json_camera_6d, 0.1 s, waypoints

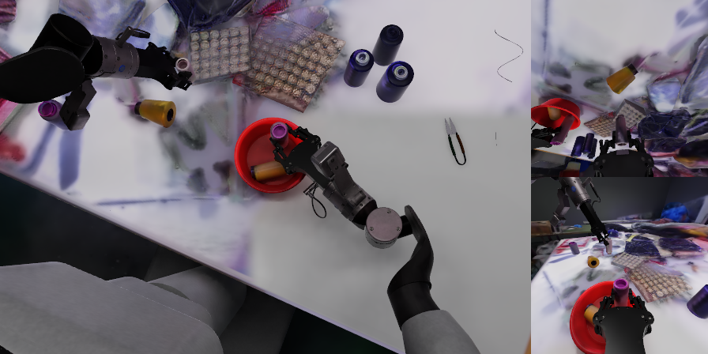R 35 -77 795, -66 -66 36, 73 -69 7, 31. L -164 -205 770, 43 -14 89, -58 -80 16, 27. Camera 856, -5 -15 -99
{"right": {"position": [0.035, -0.077, 0.795], "rotation": [-0.205, -0.308, -0.929, 0.725, -0.685, 0.067], "gripper": 0.031}, "left": {"position": [-0.164, -0.205, 0.770], "rotation": [-0.690, 0.586, 0.424, -0.582, -0.798, 0.155], "gripper": 0.027}}

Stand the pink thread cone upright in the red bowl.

{"right": {"position": [0.034, -0.075, 0.805], "rotation": [-0.210, -0.304, -0.929, 0.725, -0.686, 0.060], "gripper": 0.018}, "left": {"position": [-0.163, -0.204, 0.770], "rotation": [-0.688, 0.590, 0.423, -0.583, -0.796, 0.161], "gripper": 0.011}}
